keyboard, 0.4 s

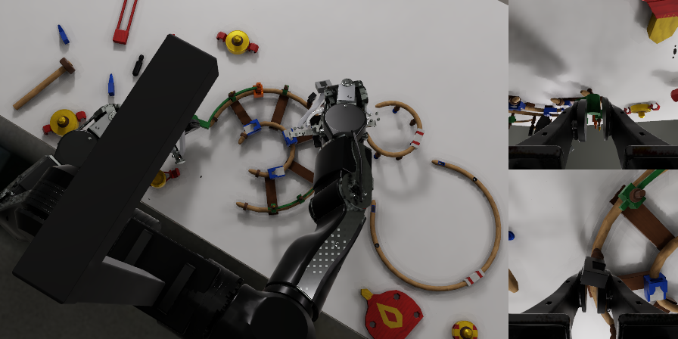R 150 1171 311, 0 100 -1, -99 0 -14, 10. L -127 1147 346, 62 72 31, -44 0 90, 17. Camera 1193, 0 98 21, 100 0 0

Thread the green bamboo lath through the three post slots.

R> x10 L> w6 x3
